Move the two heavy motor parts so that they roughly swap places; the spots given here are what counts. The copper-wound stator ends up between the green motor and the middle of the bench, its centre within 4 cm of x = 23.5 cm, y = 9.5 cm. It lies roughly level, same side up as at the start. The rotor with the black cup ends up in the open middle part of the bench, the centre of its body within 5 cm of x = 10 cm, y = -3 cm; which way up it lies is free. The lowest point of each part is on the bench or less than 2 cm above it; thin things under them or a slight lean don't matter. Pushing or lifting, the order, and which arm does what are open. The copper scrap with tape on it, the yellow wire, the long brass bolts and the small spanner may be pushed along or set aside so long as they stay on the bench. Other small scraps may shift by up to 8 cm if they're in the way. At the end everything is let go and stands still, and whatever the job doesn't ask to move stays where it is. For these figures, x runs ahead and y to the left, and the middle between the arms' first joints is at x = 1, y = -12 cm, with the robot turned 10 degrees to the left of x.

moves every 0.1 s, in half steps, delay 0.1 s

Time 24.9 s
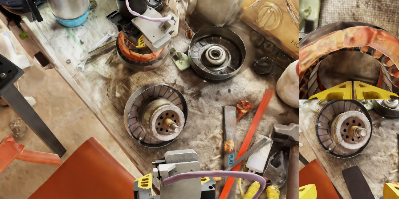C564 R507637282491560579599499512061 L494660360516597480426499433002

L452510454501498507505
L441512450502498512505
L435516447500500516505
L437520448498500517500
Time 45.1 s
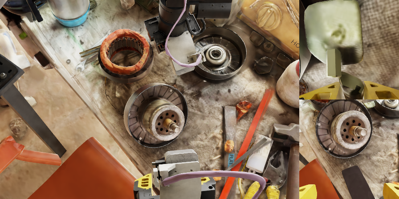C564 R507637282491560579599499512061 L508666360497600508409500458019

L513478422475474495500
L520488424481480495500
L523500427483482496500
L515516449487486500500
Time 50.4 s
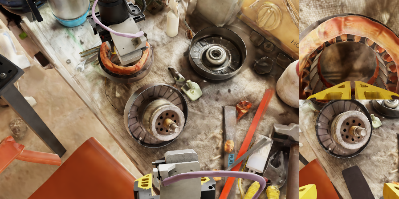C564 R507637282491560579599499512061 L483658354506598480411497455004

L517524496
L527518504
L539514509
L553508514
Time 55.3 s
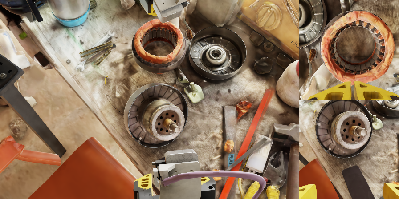C564 R507637282491560579599499512061 L500637365510598481410500456003

L485502489495500507500
L491506492497500505500
L496506493
L499506496
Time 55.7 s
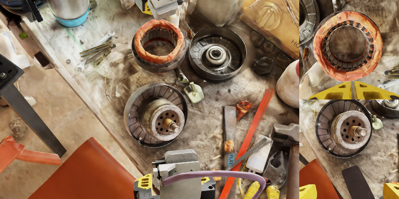C564 R507637282491560579599499512061 L498637364507598479410497456003

L500506497
L500506500
L500506500
L500506500
L501506502
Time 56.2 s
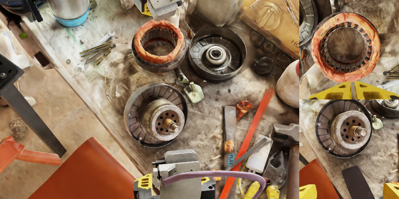C564 R507637282491560579599499512061 L498637363507598479410497456003

L501504502
L503504500
L503504500
L503502500
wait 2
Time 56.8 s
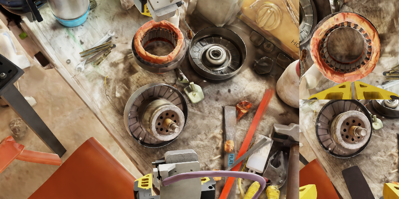C564 R507637282491560579599499512061 L498637363507598479410497456003

hold
L501502502500500500540
L500502500500500500540
L500502503500500500540
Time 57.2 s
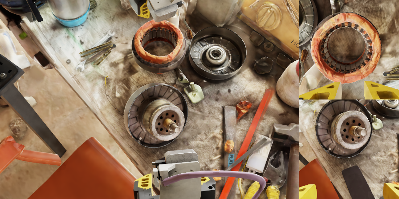C564 R507637282491560579599499512061 L498637363507598479410497456031

L498502501500500500529
L500500500500500500520
L501500502500500500506
hold
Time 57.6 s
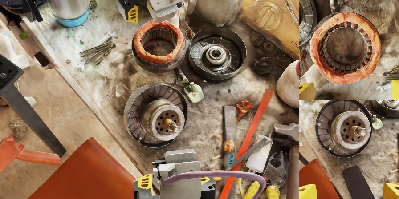C564 R507637282491560579599499512061 L498638363507598479410497456070

hold
hold
hold
hold
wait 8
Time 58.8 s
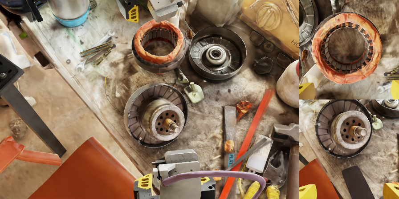C564 R507637282491560579599499512061 L498637363507598479410497456070

hold
hold
hold
hold
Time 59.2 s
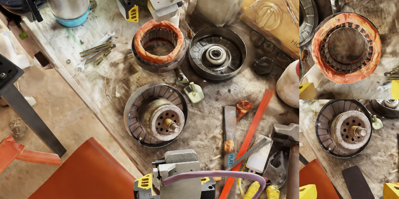C564 R507637282491560579599499512061 L498637363507598479410497456070

done
